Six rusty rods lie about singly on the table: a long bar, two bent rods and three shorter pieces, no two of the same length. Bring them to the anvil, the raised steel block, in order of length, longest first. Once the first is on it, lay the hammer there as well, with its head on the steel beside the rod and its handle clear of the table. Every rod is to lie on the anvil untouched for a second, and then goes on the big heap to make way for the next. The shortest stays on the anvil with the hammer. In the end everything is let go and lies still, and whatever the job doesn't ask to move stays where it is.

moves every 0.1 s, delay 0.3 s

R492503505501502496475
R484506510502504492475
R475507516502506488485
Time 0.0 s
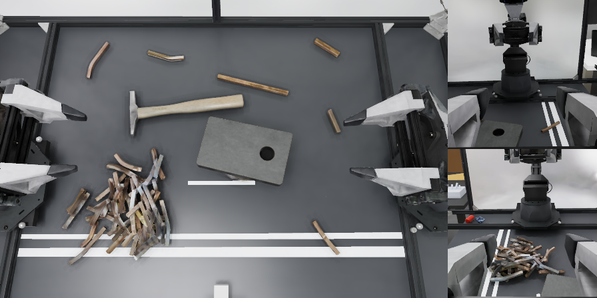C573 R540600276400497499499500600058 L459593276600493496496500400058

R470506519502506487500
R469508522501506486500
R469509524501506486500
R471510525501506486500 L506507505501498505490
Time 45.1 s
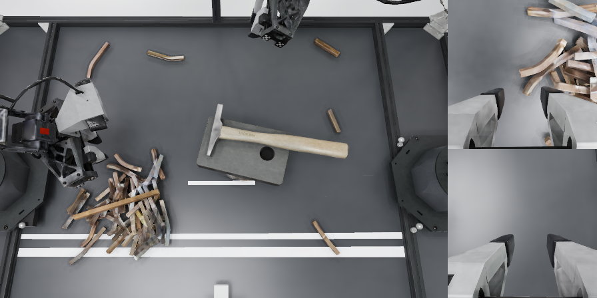C573 R514642351450586507514499599027 L441655295528595514544501410031

L486508537498488502500
L488507538498488501500
L490505539499488501500
L490505539499488501500
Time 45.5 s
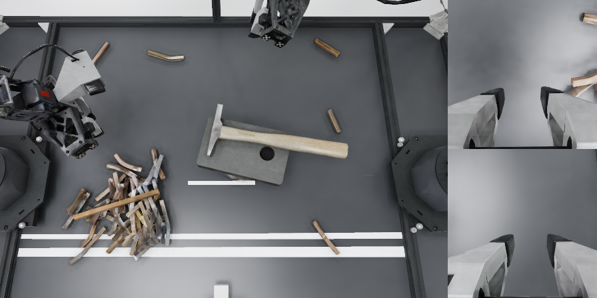C573 R514642351450586507514499599027 L435658309522596516555501417031

L490505539499489500500
L489505539499489500500
L489506540499488500500
L489506540499488501500
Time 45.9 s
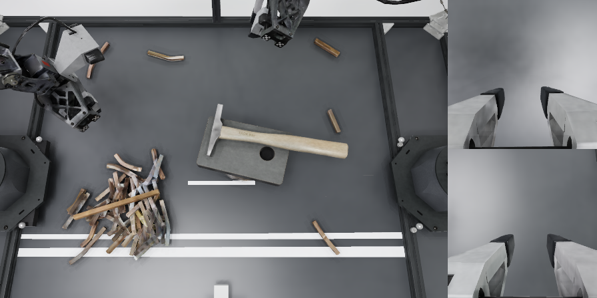C573 R514642351450586507514499599027 L431660322518597517565501424031

L489505540499489501500
L489505540499489500500
L489505540499489500500
L489505538499489500500
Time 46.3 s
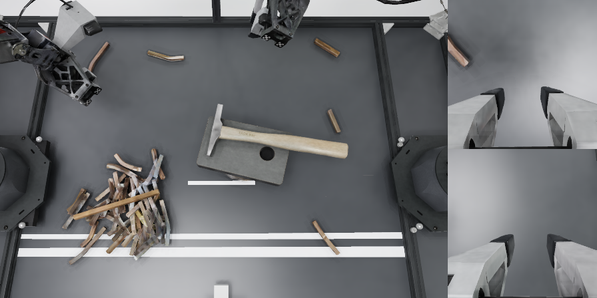C573 R514642351450586507514500599027 L427663335513598517575501434031

L492503527499492500500
L494501522500494500500
L495501520500494500500
L495500521500494500500
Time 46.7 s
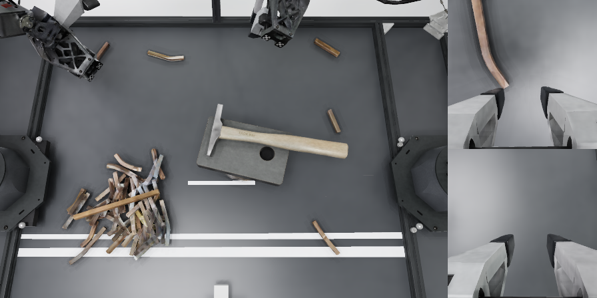C573 R514642351450586507514500599027 L423666347510598516582501443031

L496499514500496499500
L496499511500496499500
L497498511501496499500
L496499512501496500500
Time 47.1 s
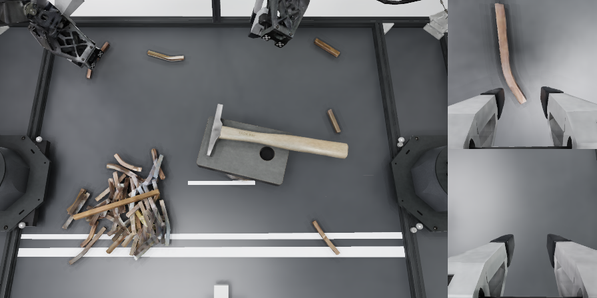C573 R514642351450586507514500599027 L422667353509598516585501447031

L497498510
L497498510500497499500
L497498510500497499500
L497498508500497499500
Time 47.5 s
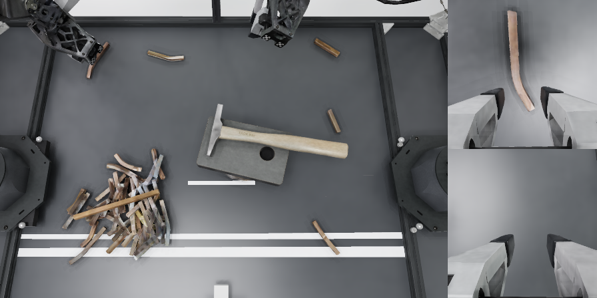C573 R514642351450586507514500599027 L421667355508598516586501449031

L498497507
L498497507501498499500
L498497505
L498496505
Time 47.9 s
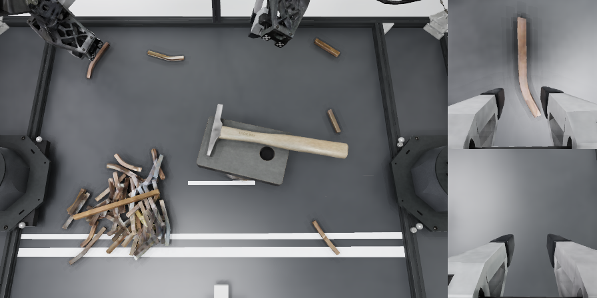C573 R514642351450586507514500599027 L420668357508599515587501451031

L499496504
L500496504
L499497503
L500496503
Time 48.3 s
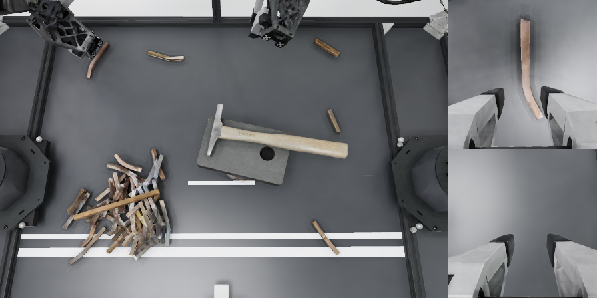C573 R514642351450586507514500599027 L420668358508599515587501451031

L500497503
L500497503
L500498501
hold
L500498500
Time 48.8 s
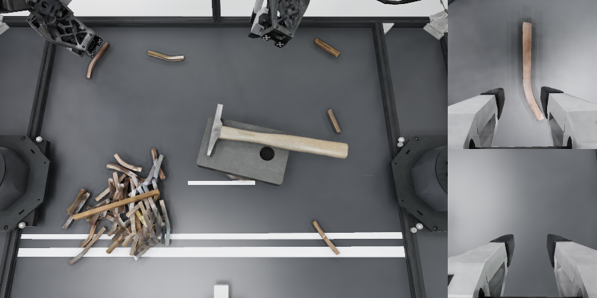C573 R514642351450586507514500599027 L420668359508598515588500452031

L500498500
hold
hold
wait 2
L502508499500499500500
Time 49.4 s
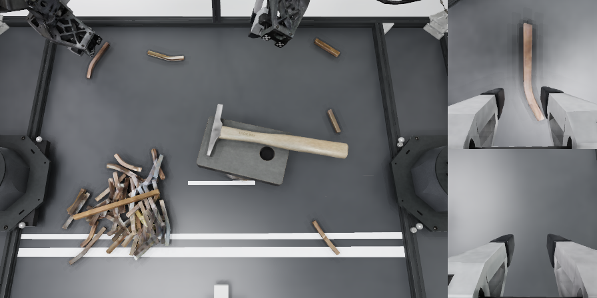C573 R514642351450586507514499599027 L420667359508598516588500452031

L503517499500497501500
L504526497499497501500
L503531494498498501500
L503527494
L502523495
L501516495
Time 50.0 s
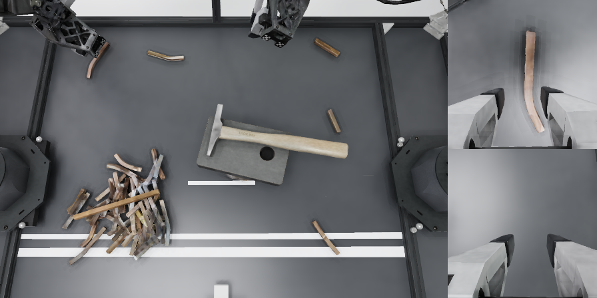C573 R514642351450586507514499599027 L421672360508598518590501456031

L500511493
L501507493
L501506493
L501506493
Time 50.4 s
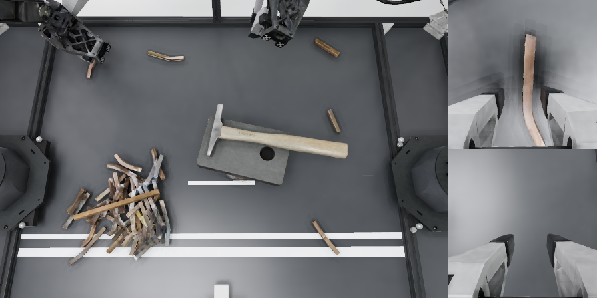C573 R514642351450586507514499599027 L421677360508598518590500456031

L501506494
L500505495498500501469
L500503498499500500469
L500501498499500500482
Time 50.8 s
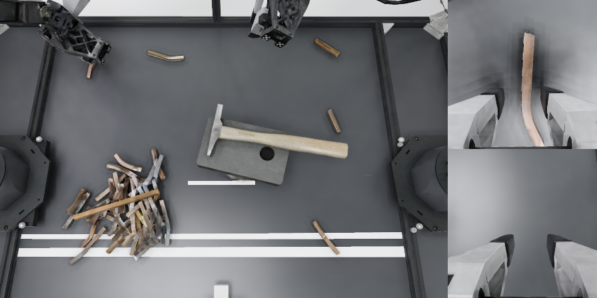C573 R514642351450586507514499599027 L421677360508598518590500456031

L500501499500500500492
L500501499500500500492
L500501499500500500492
L500493499
